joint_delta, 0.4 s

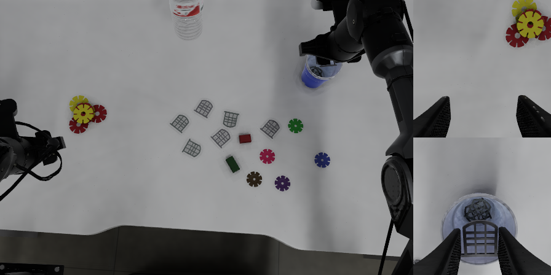R joints 4 126 -104 -1 64 0, 474 -235 115, 17 3 -99, 16 -99 0, 30. L joints -13 74 -40 12 49 -40, 240 295 143, 23 10 -97, 36 -93 -1, 57. Camera 104 -22 874, 24 2 -97, 7 -100 0

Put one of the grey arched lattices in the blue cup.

R502563464499523500491 L500500500500500500501
